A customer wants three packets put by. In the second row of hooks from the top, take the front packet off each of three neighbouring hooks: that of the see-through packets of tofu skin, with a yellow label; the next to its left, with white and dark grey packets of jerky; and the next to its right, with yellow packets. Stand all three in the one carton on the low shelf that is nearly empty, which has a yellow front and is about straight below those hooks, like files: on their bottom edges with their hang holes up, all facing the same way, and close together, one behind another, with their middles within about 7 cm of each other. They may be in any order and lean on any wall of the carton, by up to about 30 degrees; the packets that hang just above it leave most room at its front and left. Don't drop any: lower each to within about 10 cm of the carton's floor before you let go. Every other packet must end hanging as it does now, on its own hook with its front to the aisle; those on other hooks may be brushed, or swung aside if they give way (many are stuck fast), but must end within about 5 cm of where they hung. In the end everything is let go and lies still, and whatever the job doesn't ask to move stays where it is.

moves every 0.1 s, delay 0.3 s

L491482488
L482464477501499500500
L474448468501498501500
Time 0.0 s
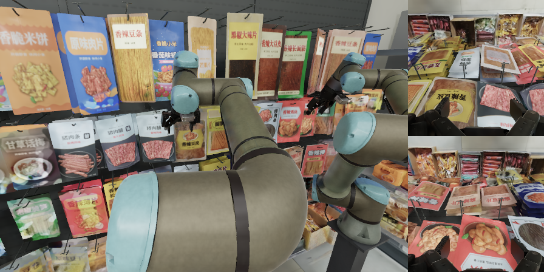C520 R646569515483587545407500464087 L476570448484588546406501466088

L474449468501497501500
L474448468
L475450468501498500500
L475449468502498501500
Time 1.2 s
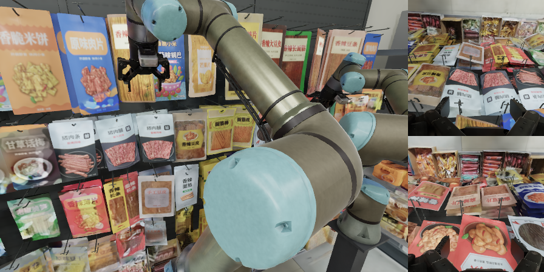C520 R646569515483587545407500464087 L453525419479586547408500460088

R495502502501498501500
R482507507504494503500
R461515513507487506500
R439522514511481509500
R421526510513476512500
R409528499515472514500
R403527485516469515500
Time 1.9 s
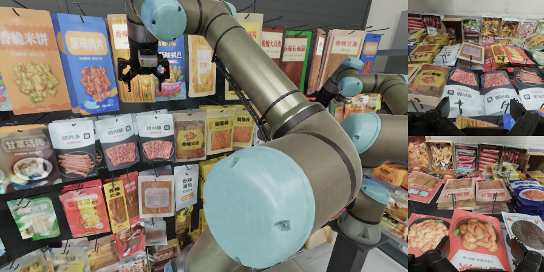C520 R634573518471582549412498452087 L453525419479586547408500460088

R402527469516469516500
R408524455514470516500
R419520445512472515500
R435515444510475513500
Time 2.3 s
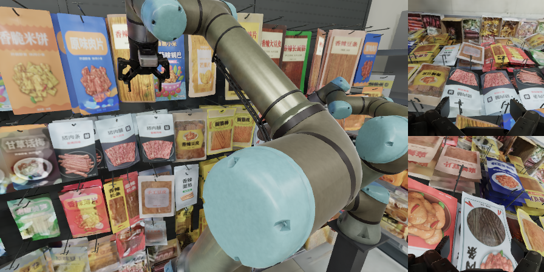C520 R605582516444567548432496427087 L453525419479586547408500460088

R452511450508480510500
R472507467505488507500
R488503484503494503500
R497501496
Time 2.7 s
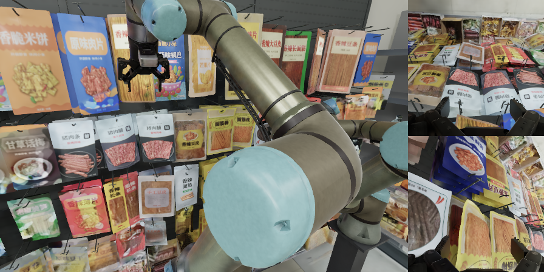C520 R575589495417547531464499407087 L453525419479586547408500460088

hold
hold
hold
hold
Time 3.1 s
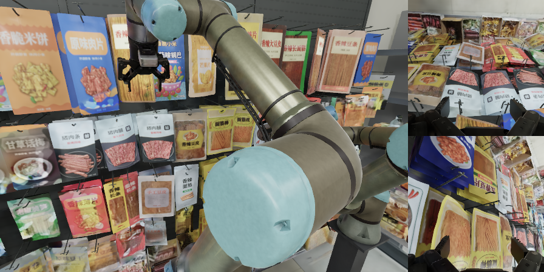C520 R572590491415544528469500405087 L453525419479586547408500460088

R485486506500498501485
R470473512500496503485
R458463516500495504471
R459464516501495504485
R459463515501495503472
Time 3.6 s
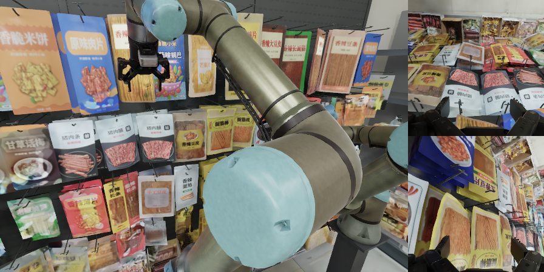C520 R570587492414543527470500405080 L453525419479586547408500460088

R459463516501494503485
R473476510500496502486
R489490505
hold
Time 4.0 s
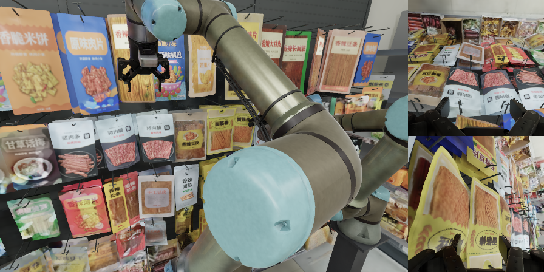C520 R555574498410539522476500403051 L453525419479586547408500460088

hold
hold
hold
hold
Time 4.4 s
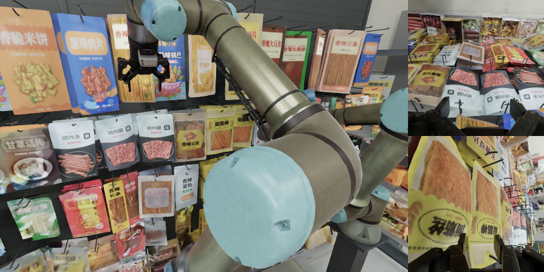C520 R550569500409538519479500402044 L453525419479586547408500460088

hold
R495502503
R490504507
R487505510
R489504509
R488505507
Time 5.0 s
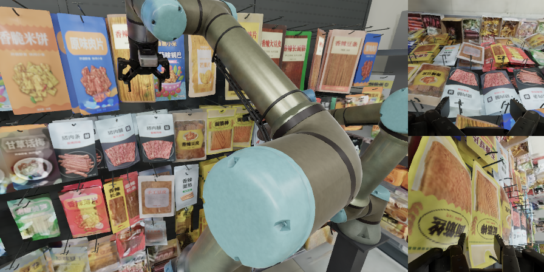C520 R549570500409538519479500402044 L453525419479586547408500460088

R487506507
R485506507
R487505507
R487505505
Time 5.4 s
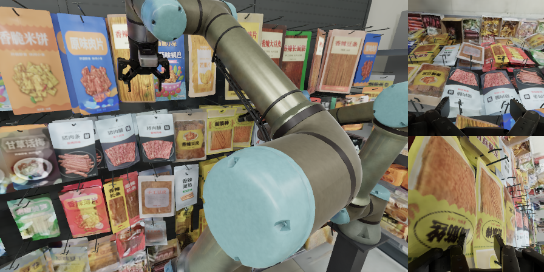C520 R545572503409538519479500402044 L453525419479586547408500460088

R487506504
R485507504
R486507503
R487506502
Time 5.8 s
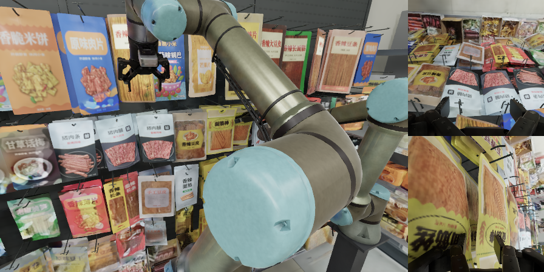C520 R540574505409538519479500402044 L453525419479586547408500460088

R487505500
R487505499500499500500
R489505499
R493502496500497500491
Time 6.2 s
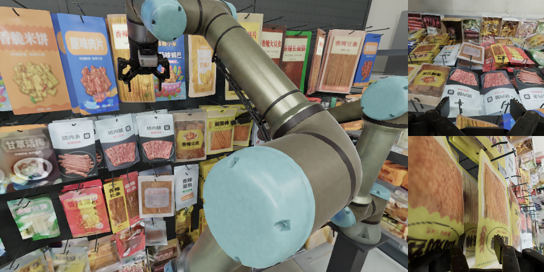C520 R536576505409538519479500402044 L453525419479586547408500460088

R496500493500496500491
R498499491500494500491
R499498494501496500500
R499498495501497500495
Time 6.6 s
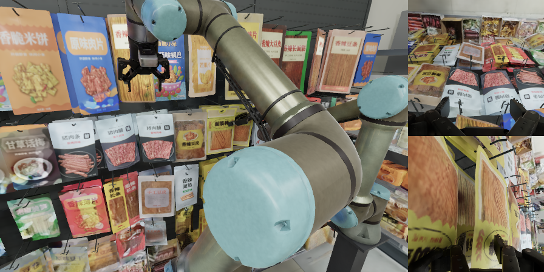C520 R532578504409538516482499402036 L453525419479586547408500460088

R499498495500498500495
R499498493500497500495
R499498493500497500500
R499498494
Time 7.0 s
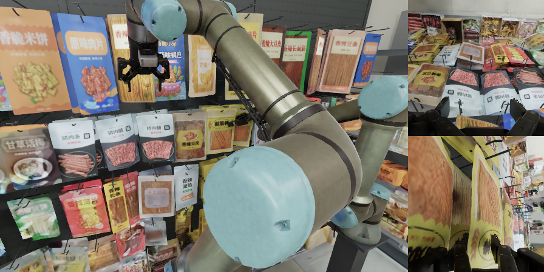C520 R532577502408538512486500401030 L453525419479586547408500460088

R500498495500498500494
R500498496500498500494
R500499496500497500494
R499499497
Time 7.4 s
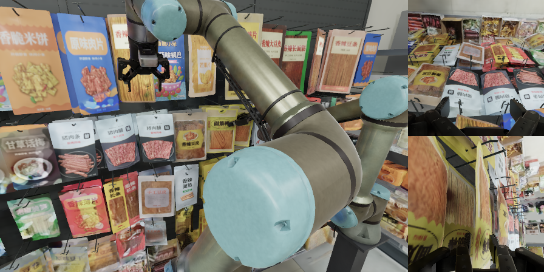C520 R532577500408538510489500401030 L453525419479586547408500460088

R499498497
R499498497500499500500
R500498497
R500499497500498500500
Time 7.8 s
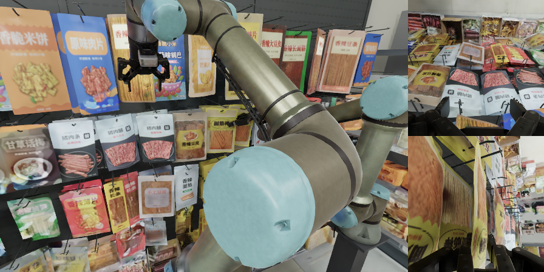C520 R532577498408538507492500400024 L453525419479586547408500460088

R500498497
R500499498
R499499499501499501476
R499500500500499500476
